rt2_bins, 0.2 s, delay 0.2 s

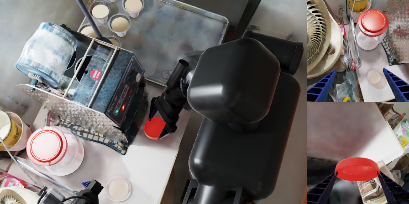R 225 -6 75, 16 57 -81, -69 64 32, 89. L 352 322 314, 58 -15 -80, -25 -97 0, 103. Camera 139 238 1221, 11 -28 -95, -93 -36 0

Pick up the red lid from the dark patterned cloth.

0 125 130 134 151 146 126 61 128 128 128 128 128 128 0
